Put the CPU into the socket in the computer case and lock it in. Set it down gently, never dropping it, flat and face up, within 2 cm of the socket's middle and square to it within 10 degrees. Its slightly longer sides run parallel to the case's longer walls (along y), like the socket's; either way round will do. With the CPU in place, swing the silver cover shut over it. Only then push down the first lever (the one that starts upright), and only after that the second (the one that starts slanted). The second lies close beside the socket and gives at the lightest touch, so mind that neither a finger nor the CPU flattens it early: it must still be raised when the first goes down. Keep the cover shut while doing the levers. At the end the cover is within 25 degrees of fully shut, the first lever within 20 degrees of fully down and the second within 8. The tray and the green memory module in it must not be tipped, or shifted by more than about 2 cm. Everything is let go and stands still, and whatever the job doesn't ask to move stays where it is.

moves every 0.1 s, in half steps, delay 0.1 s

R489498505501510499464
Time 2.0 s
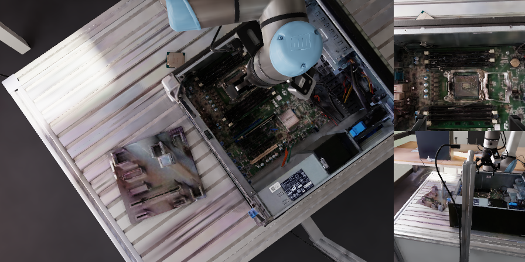C586 R532726302493600504583503556087

R477496508503518500464
R447490520507542499466
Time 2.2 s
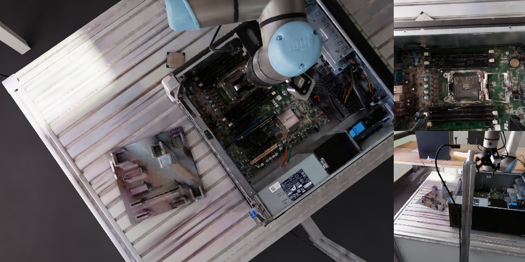C586 R530726303494600505586503551069

R426488530510560499482
R406488538513578496500
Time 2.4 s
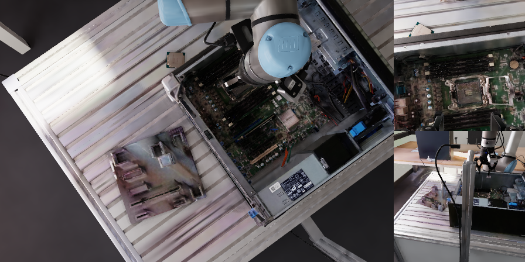C586 R526725305495600508591502541053

R403490538513582496500
R402494536511584495500
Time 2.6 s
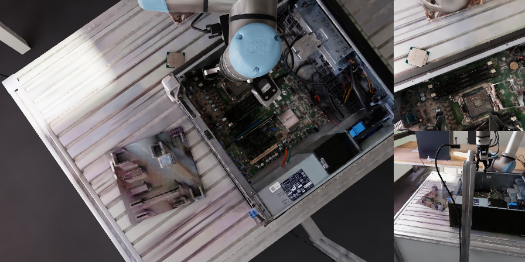C586 R517724308499599513599499517051

R405494536511584495500
R405498536511584495500
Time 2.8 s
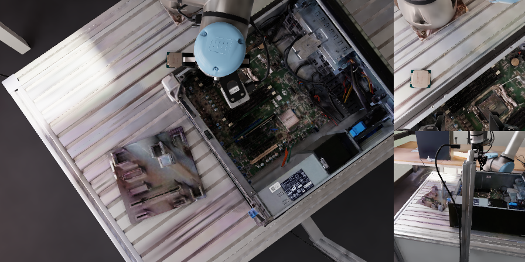C586 R508724312504599516599497490051

R406496535511584495500
R407500536511584495500
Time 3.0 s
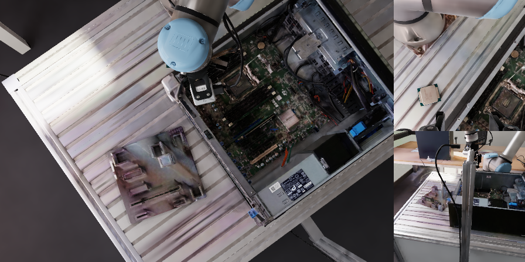C586 R497723316512598518590497458051

R409500535511584495500
R416516534511584492500
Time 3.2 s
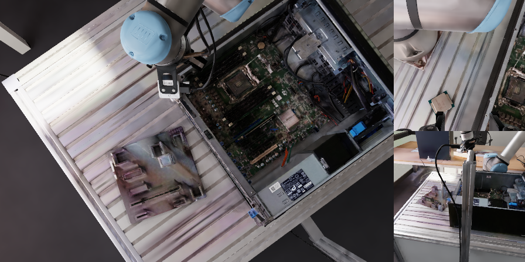C586 R491723318517597518580497440051

R422530531511584492500
R443560527509578492500
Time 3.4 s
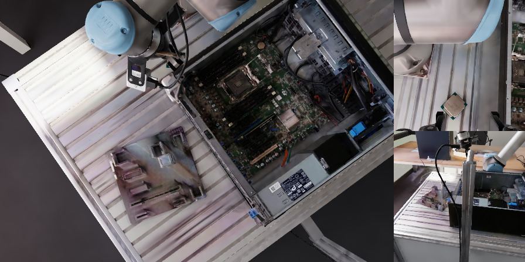C586 R483725321524596516561498421051

R456578523509572492500
R484610515504562490500
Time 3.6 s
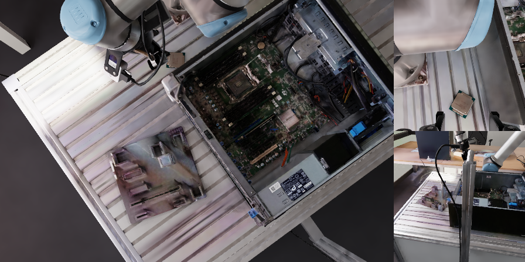C586 R478730324530595512540499408051

R498628510503556489500
R511626506502544490500
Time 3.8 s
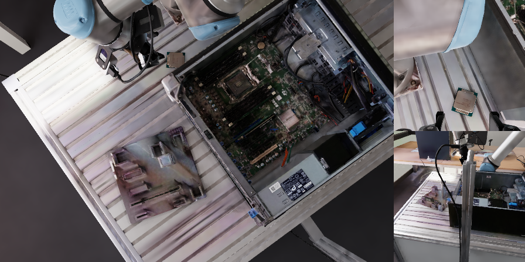C586 R476741325535593507521499402051

R510610504503538492500
R508574503501526496500
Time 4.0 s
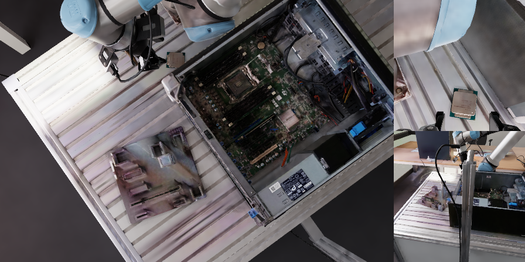C586 R478755326539592502504500400051

R507550502500518497500
R501520499499506499500
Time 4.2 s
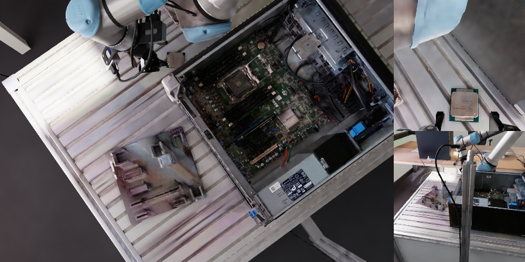C586 R478759326540591500499500400051

R500510500
hold
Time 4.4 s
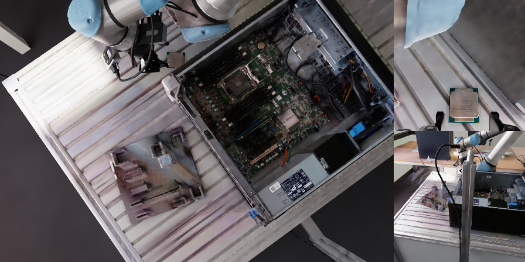C586 R479761326541591499497500400051

hold
hold
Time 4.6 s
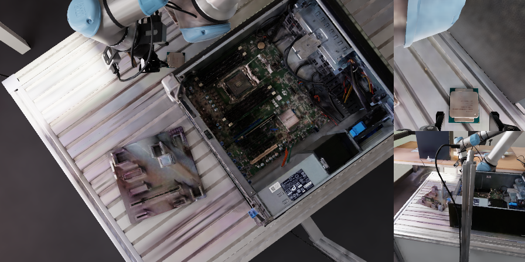C586 R479761326541591499497500400051

hold
R506508500
R514516500
R528534501
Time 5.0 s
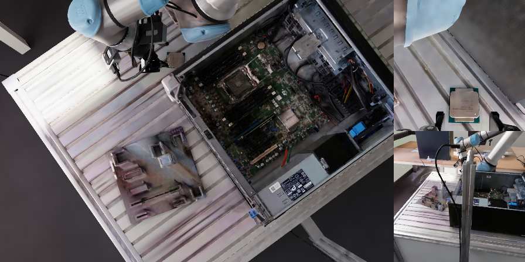C586 R479762326541591499497500400051

R537544501
R533546499
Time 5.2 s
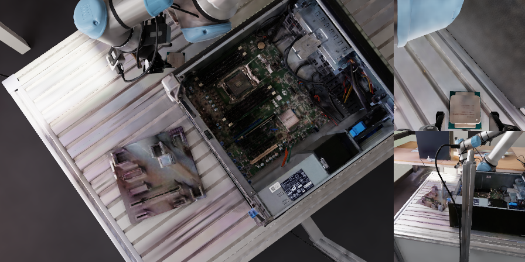C586 R482765326541591499497500400051

R524542499
R514530500
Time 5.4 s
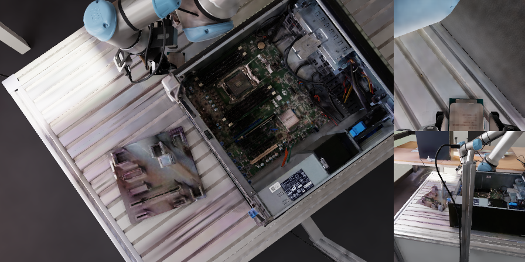C586 R485769326541591499497500400051

R511522500
R506510500
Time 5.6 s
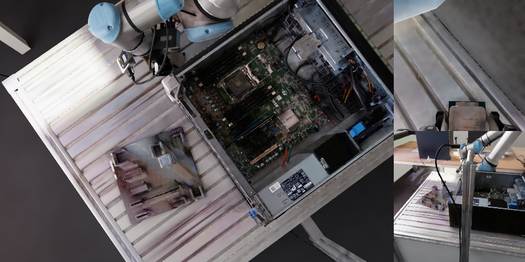C586 R486772326541591499497500400051

R504504499
hold
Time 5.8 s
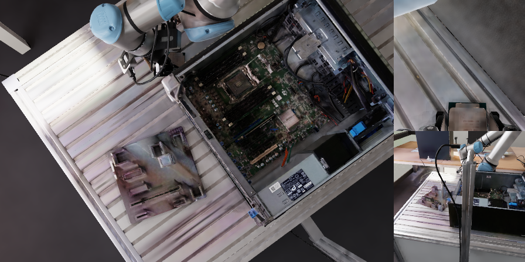C586 R486773326541591499497500400051

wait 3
R499502499500502500495
R499504499500502500495
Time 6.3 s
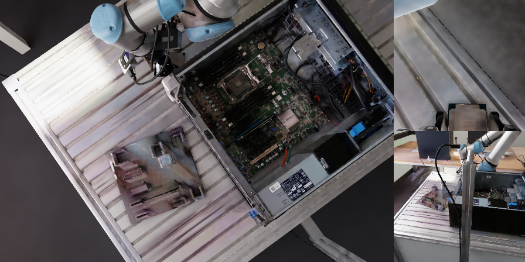C586 R487773326541591499497500400051

R499504499500500500495
hold
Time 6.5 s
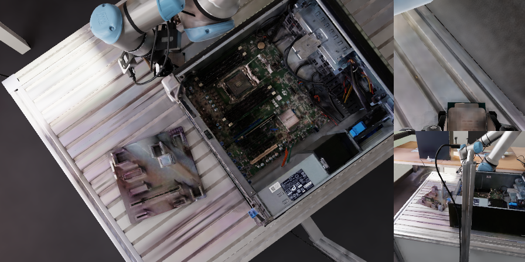C586 R486773326541591498496500400047

hold
hold
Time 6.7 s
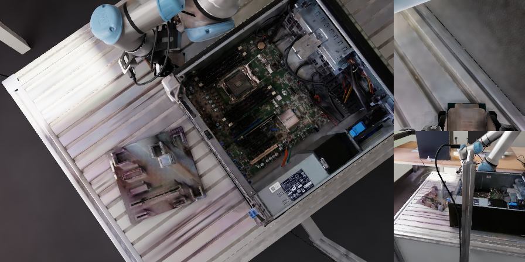C586 R487773326541591498497500400046

hold
R500500500500500500460
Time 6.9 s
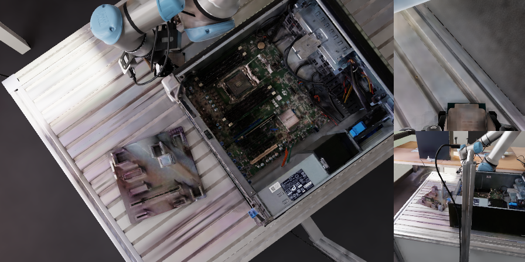C586 R487773326541591498497500400046

R500500500500500500460
R500500500500500500460
